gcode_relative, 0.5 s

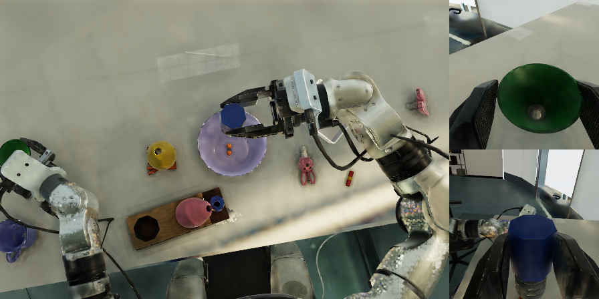R 306 -19 270, -3 100 1, 100 3 7, 33. L 362 372 67, 67 70 -25, 71 -70 -3, 59. Camera 146 16 822, 21 -3 -98, -16 -99 0

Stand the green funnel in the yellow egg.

T1 G91 G1 X-2.5 Y11.6 Z-23.4 A0.1 B-16.7 C-9.8 S0.0
T2 G91 G1 X-7.6 Y-50.4 Z27.4 A-2.3 B3.4 C-15.4 S18.0
